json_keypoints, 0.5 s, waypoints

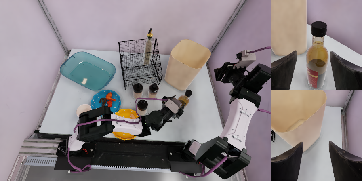R 357 -425 319, 96 10 -25, 10 -100 0, 45. L 225 -229 221, 71 -68 17, -69 -72 0, 59. Camera -114 -8 864, 51 0 -86, 4 -100 2
{"right": {"points": [241.8, -436.7, 348.6, 354.3, -392.7, 318.9, 360.7, -457.8, 318.6]}, "left": {"points": [139.0, -148.0, 200.2, 197.5, -258.0, 220.7, 251.7, -201.0, 220.8]}}

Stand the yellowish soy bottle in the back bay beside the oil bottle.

{"right": {"points": [242.1, -439.3, 339.4, 353.8, -394.6, 307.1, 360.2, -460.6, 306.0]}, "left": {"points": [138.0, -152.0, 206.6, 194.7, -262.1, 230.1, 249.0, -206.9, 230.2]}}
